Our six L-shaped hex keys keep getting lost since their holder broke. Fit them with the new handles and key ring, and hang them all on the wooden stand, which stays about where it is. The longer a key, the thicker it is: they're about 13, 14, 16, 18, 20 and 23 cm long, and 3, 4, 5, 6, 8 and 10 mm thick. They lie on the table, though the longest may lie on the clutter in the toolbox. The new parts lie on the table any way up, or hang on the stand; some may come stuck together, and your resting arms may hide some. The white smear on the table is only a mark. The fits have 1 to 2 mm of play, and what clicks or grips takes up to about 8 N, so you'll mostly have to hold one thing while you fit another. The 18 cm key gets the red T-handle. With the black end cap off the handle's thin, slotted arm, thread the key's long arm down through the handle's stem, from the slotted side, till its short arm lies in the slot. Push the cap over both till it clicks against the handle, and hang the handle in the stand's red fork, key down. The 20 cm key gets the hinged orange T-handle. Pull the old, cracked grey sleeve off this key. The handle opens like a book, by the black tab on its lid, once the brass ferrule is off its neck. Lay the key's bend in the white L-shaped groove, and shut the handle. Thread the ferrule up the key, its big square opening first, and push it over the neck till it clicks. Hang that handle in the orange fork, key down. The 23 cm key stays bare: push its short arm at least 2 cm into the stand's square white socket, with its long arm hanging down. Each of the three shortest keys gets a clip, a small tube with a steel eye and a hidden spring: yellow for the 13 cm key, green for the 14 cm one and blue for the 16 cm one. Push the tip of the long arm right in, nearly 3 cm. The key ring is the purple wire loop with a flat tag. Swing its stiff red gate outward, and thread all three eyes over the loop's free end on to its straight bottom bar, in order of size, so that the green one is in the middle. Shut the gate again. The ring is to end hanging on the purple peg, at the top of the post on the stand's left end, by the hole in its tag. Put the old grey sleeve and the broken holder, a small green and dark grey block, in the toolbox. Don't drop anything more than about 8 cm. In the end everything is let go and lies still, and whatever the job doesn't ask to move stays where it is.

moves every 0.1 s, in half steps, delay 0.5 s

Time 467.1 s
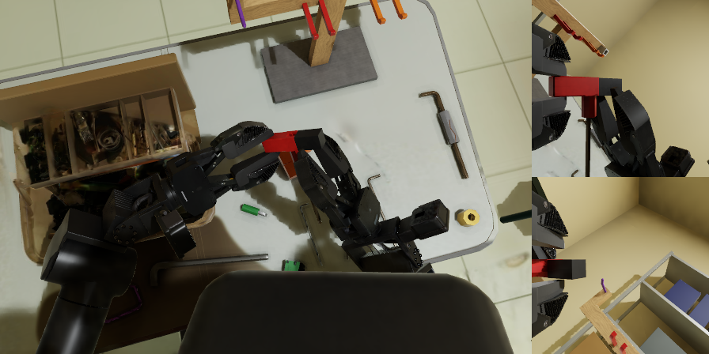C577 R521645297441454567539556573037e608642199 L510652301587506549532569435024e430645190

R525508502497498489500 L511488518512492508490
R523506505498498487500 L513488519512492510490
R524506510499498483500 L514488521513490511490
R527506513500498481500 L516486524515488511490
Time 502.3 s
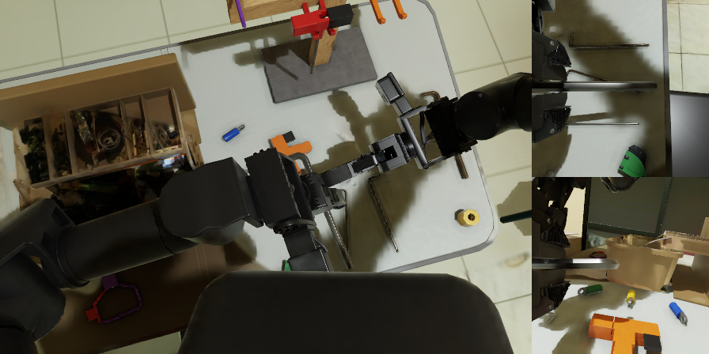C577 R527680288409526466517595526011e615586290 L533682279539592507413539471014e429630243

L500500500500500500514
L494504500499500502506
L494506500
L496506501
L496504499
hold
R506496506507504498490 L494490498
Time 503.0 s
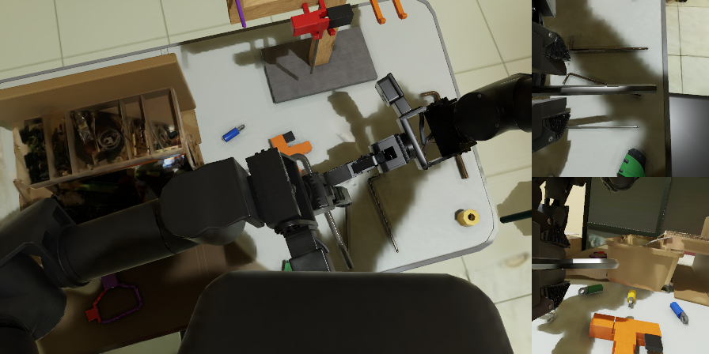C577 R527680288410526466517595526011e615586290 L534681279540592507413540471027e429630243

R513494512512508495490 L490480497
R517490514510510495490 L489472501
R517490512509510497490 L489470503
R514492509509508497490 L491474503
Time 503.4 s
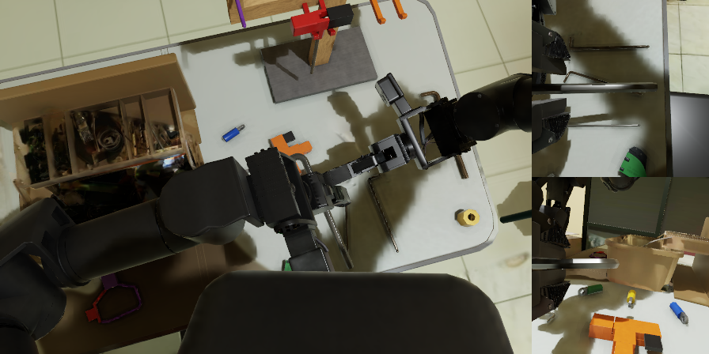C577 R527680288410526466517595526011e615585290 L533681279539592507413539471028e429630243

R518492510510510495490 L491486503497492497540
R519488514514512494490 L491498503491484495540
R522488517514512494490 L491504501489482494531
R515488511512510495490 L494504500491486495514
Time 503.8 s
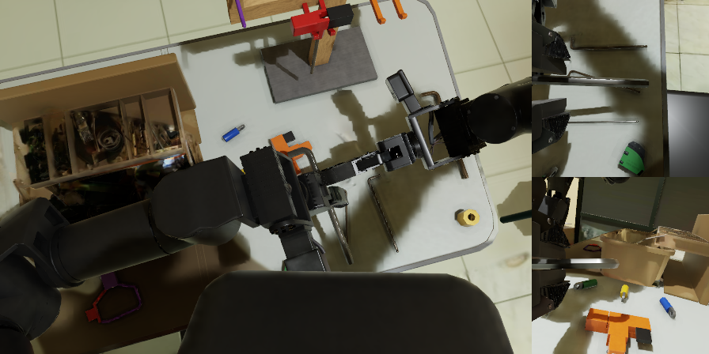C577 R529679291409531473522592532011e620583287 L531678278539592506412539471028e428629243

R515488513512510495490 L496506501491486495505
R519488514512512495490 L495510503491484495500
R519488519514514494490 L495514503491482495500
R517490514512510495490 L496512501491484495500
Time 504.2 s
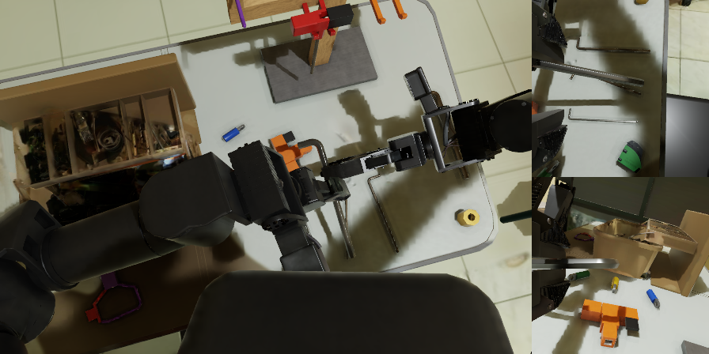C577 R533678294408537484528588538011e628580281 L529676279540591506415539464059e426629241

R515486513512510495490 L497510501491486495500
R518488516514512494490 L495512503491484495500
R519488514514512494490 L495514503491482495500
R515490513512510495490 L496512501491484495500
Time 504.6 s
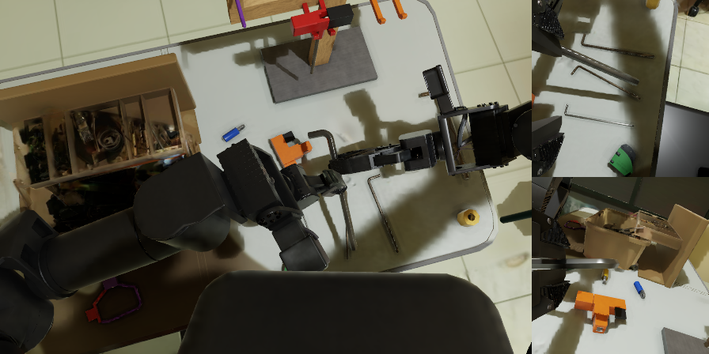C577 R537676298409542495535583544011e635578273 L528677279542591504421539453068e425630238

R514488515511510497490 L496510499491484495500
R518488516512512495490 L494510498491484495500
R517486518514514494490 L495512496491484495500
R512482521514512496490e512544430 L496510499491484495500e502516475
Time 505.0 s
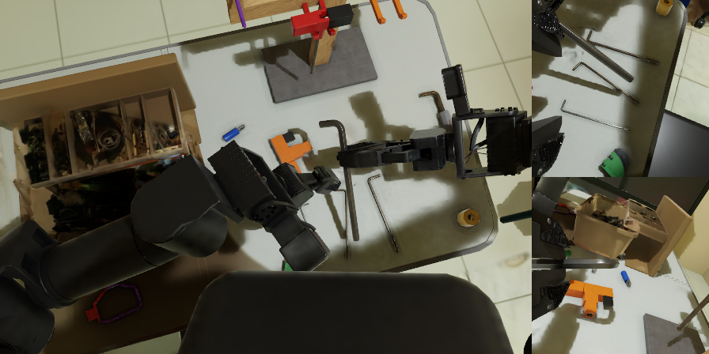C577 R540674301411546507543576549011e642580262 L527680279545589504428538442068e425632235

R512480523513510498490e506522456 L495510494491484495500e502516473
R517488520514510496490 L495510494492484493500
R519490519513512494490 L494510494492484493500
R517488518513512494490 L494512494491484495500
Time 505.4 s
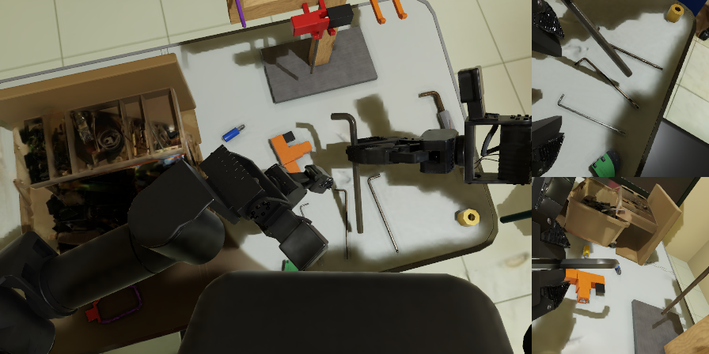C577 R544673304415549518550569551011e648587248 L526682279547588503436537432068e424634232

R515488518514510496490 L495510490491484495500
R517490518512510495490 L496508486491484495500
R519490521512512495490 L494508486491484495500
R518488523514512494490 L494510487491484495500
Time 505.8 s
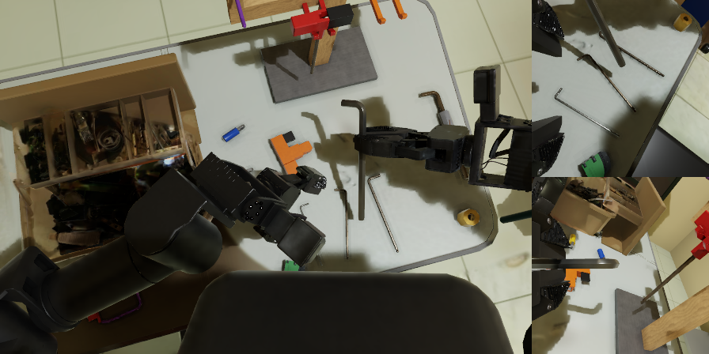C577 R548670309418549530557562554011e649595236 L525684278550586503446534423068e424637227

R509492511509508497490 L496506492494490498500
R509492511507506498490 L497506491494490498500
R515492518510508495490 L496506486493488496500
R520490523513512494490 L493508481491486495500
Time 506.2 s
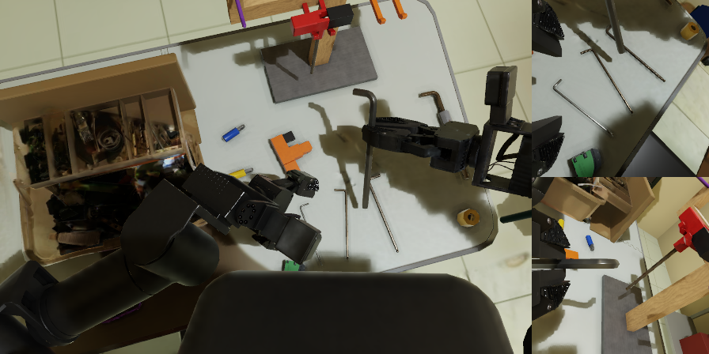C577 R552668313423549541564555554011e649597228 L524686276553585504456531416068e424638222

R517488520514512496490 L491508482491484495500
R510492514509506499490 L495504488495488496500
R510494514508506496490 L496506486493490496500
R515494519510510495490 L495506484493488496500
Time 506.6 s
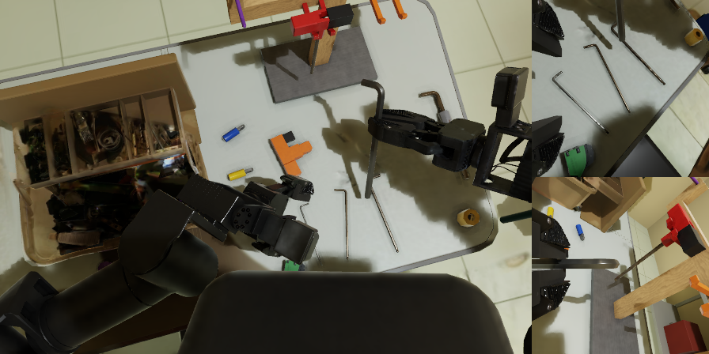C577 R554667316427548549569549554011e649599224 L523688274554584504464528411068e423639218

R516490522512512495490 L490508478490486497500
R515490519512510495490 L493506477491486495500
R510492516509508497490 L495504484495488496500
R512492516509508497490 L493506481494488498500
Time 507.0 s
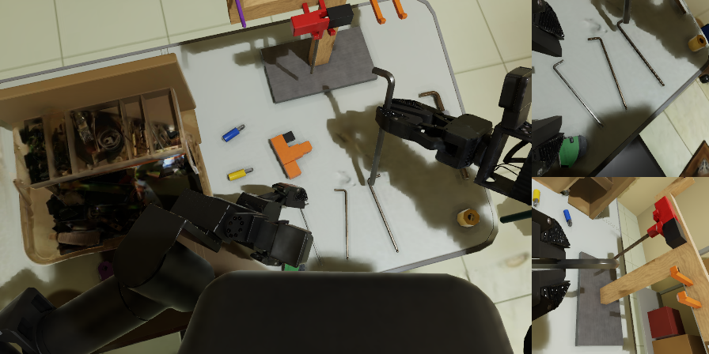C577 R558665320433546557574542553011e648600221 L522689271556583505473524407068e423640213

R513492519511508497490 L494504479493486496500
R516490522512510495490 L493506477491486495500
R518492523510510495490 L493506475491486495500
R513492519509508497490 L494506479494488498500
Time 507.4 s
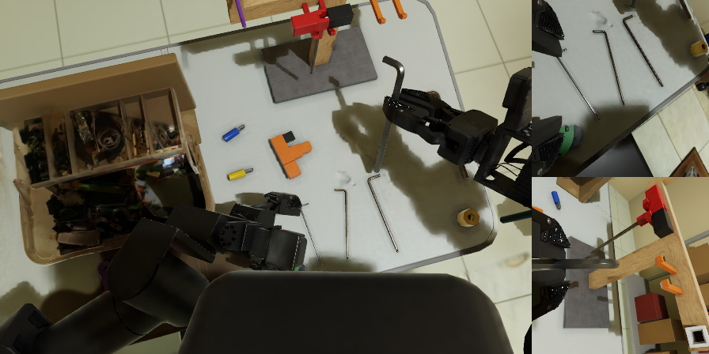C577 R561663325439544566579535550011e648602219 L520691267558581505482519404068e422641208

R513492519511508497490e492518491 L492506479492488498500
R516494522512510495490e490520491 L492506479493488496500
R517492524512512495490 L493506477493486496500
R517490524512510495490 L493506475493486496500
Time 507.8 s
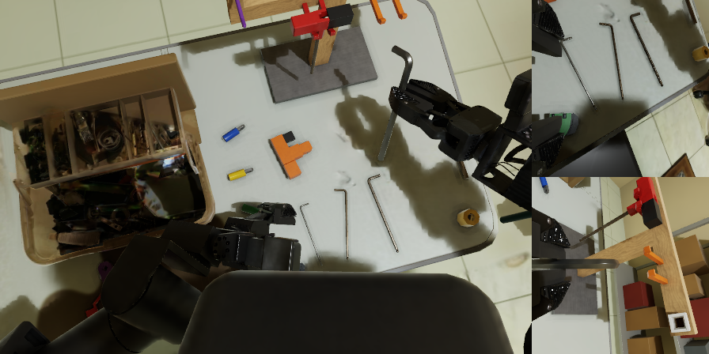C577 R564661329445541573583528548011e647604217 L519692263560580507491515401068e421641202

R515492519509508497490 L493504477493488496500
R516492522509510497490 L490506478490488497500
R516492522510510495490 L492506479490486497500
R517492524512510495490 L493506477493486496500
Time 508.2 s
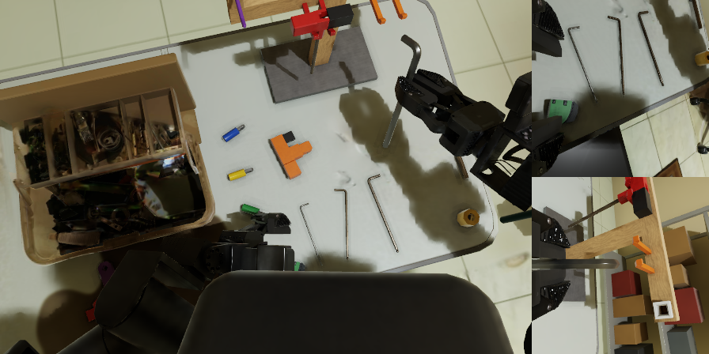C577 R567660333451536579587522544011e646607216 L518693259561579508500510401068e421640196

R517492524512510495490 L493506475493486496500
R517494520510510495490 L493506477492488498500
R513492519509508497490 L496504486496494499500
R511492518509508497490 L497502497e506502487
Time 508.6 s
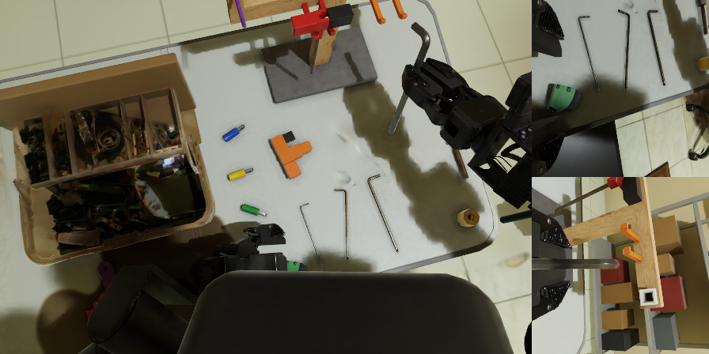C577 R570658338457532585590516540011e645609217 L516694254562578510509505401068e420639189

R513494519508508496490 Le507504492
R512494516507506498490
R510494514507506498490
R508496513507506498490
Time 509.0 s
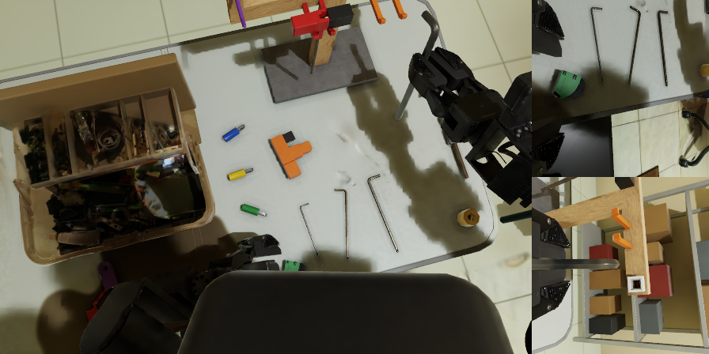C577 R574656342464527590593510535011e643612217 L515695250563577511518500402068e421638183

R506496513507504498490
R509496511505504497490
R506498506
R502498507503502499490e492512498
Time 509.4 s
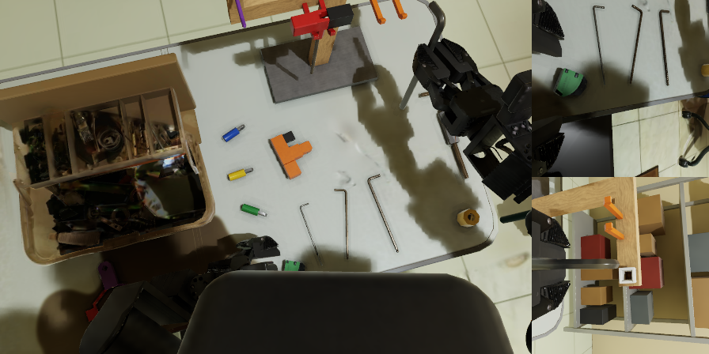C577 R576655345469522592595506530011e642615218 L515695249563577511518500402068e421638182

R501502509e492516499
R501502511
R499500510503502499490
R499500510
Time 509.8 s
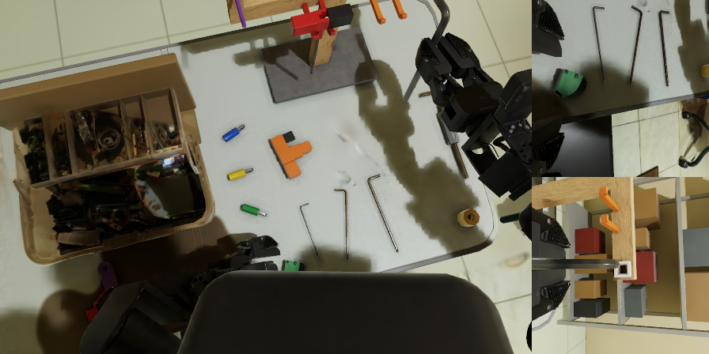C577 R578654348472519594596504528011e641617219 L515695250563577512518500402068e421638182

R499502508
R501502511
R499502510
R499502510503502499490
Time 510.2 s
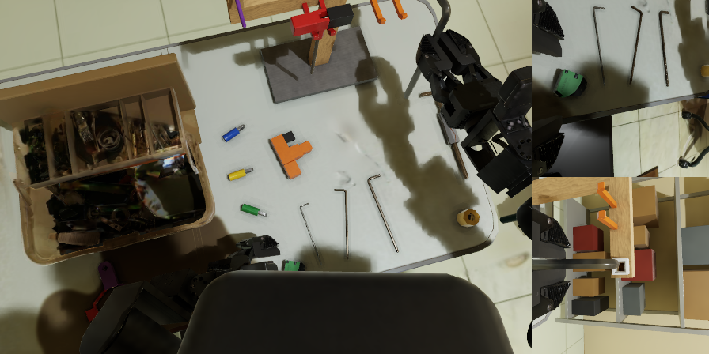C577 R578654349473518595596503527011e640619219 L515695250563577512518500402068e421638181

R499502510
R499502508
R501500504
hold
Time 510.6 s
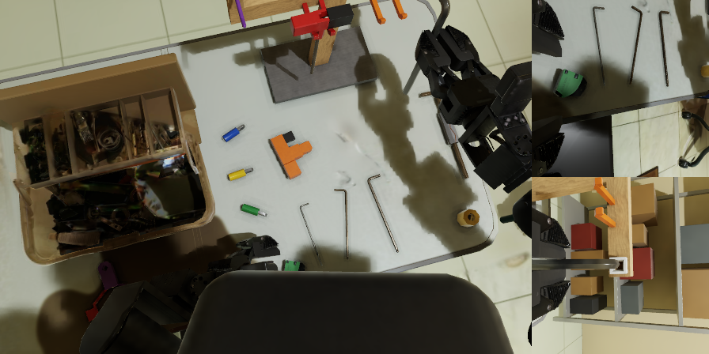C577 R578654351474518595596502526011e639620220 L515695250563577512518500402068e421638181

hold
hold
R502502501501504496490
R504500501502508492490
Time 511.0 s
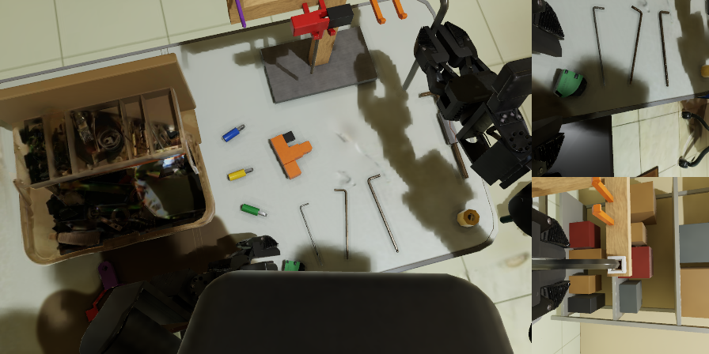C577 R578654353475517595597502526011e638622222 L515695250563577512518500402068e421638181

R498498499501504496490
R496496501
R499498504
R498500508
R499502510
R499502510
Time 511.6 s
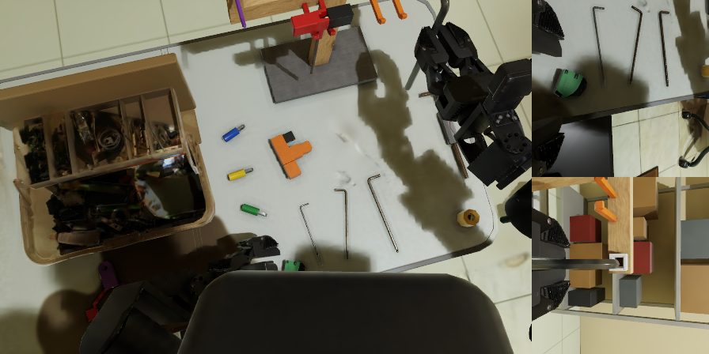C577 R578654353478517596597499523011e638622222 L515695250563577512518500402068e421638181

R499502510
R497504510
R497504510
R499504510
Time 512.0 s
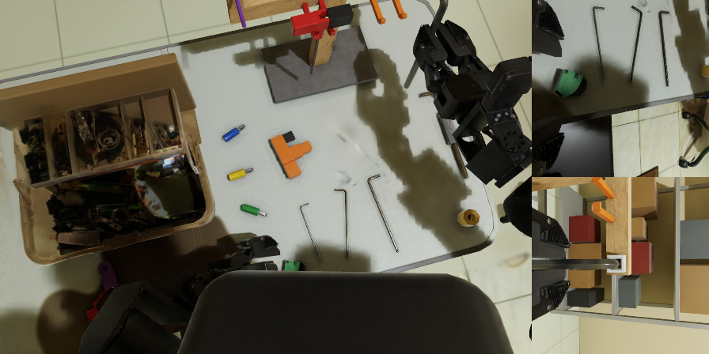C577 R578654354478517596597499523011e638623223 L515695250563577512518500402068e421638181

R498504512
R498504512
R499502508
R499502508
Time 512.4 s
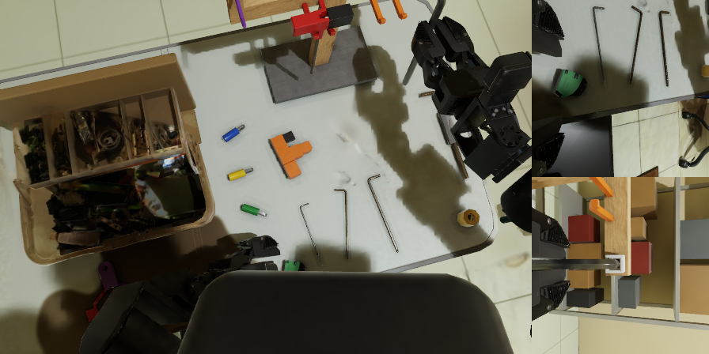C577 R577654356478517596597499523011e637624224 L515695250563577512518500402068e421638181

R499504510
R499504510
R499502508
R499502504
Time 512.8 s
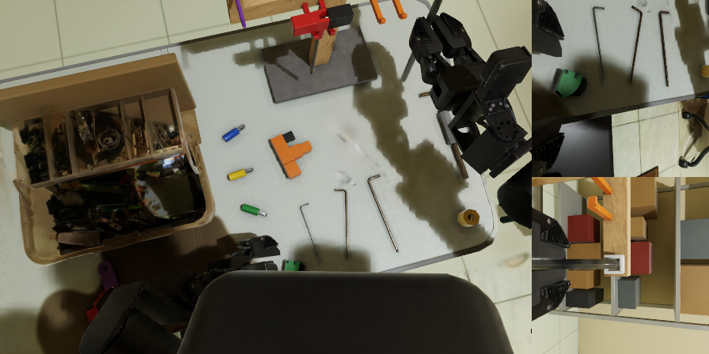C577 R577655358478517596597499523011e636625226 L515695250563577512518500402068e421638181

hold
hold
hold
hold
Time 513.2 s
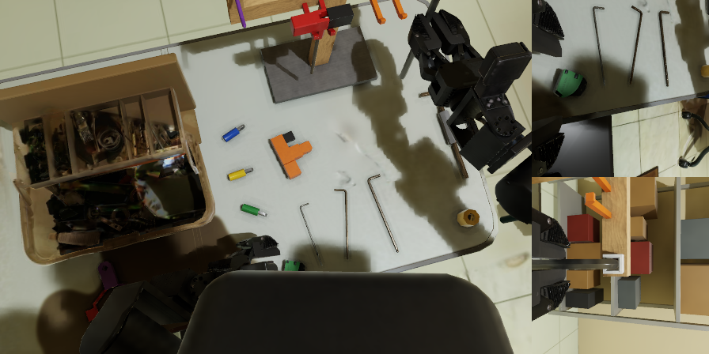C577 R576655360478517596597499523011e636626227 L515695250563577512518500402068e421638181

R502502501500502500516
R502502501500502500516
R500502500498500499514
R500502500498500499507
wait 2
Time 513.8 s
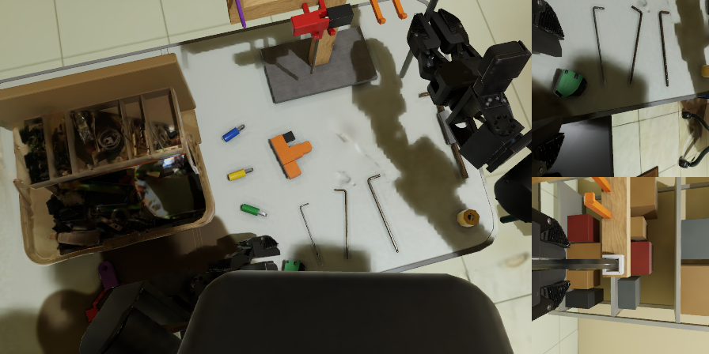C577 R576655360478517596597499523011e635626228 L515695250563577512518500402068e421638181

hold
hold
L504506501
L508512502
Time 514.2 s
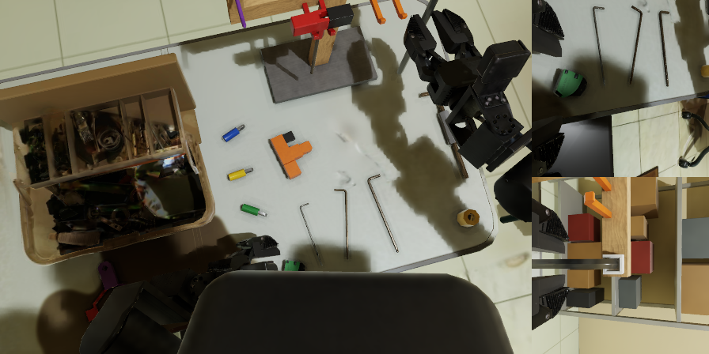C577 R576655360478517596597499522025e635626228 L515695250563577512518500402068e421638181

L510512503
L508510502
L506510502
L506510502
L508508502
L508508502
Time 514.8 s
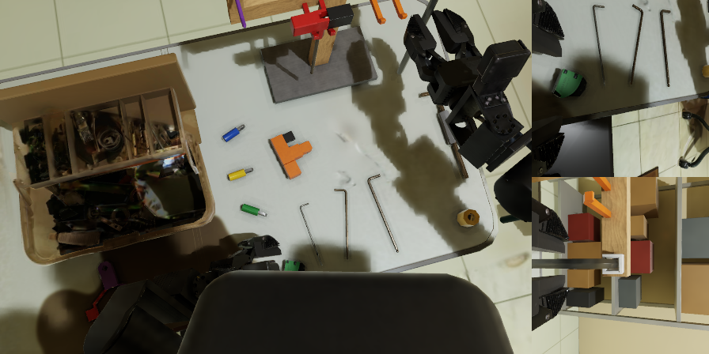C577 R576655360478517596598499522026e635626228 L516696250563577511518500402068e422638182

L508508502
L506506502
L508506501
L508508501
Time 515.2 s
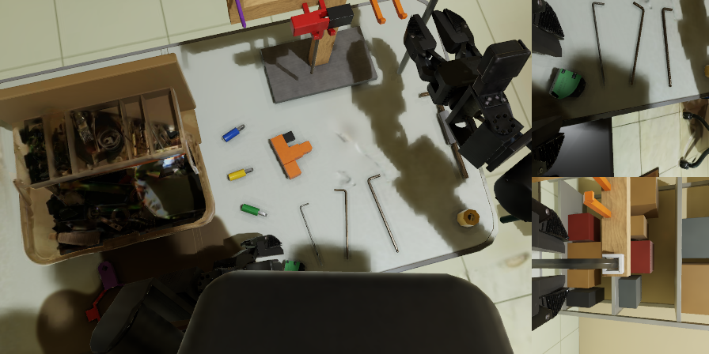C577 R576655360478517596598499522026e635626228 L517698250563577511518500402068e423639182

L506506500
L506506502
L506506502
L508506502
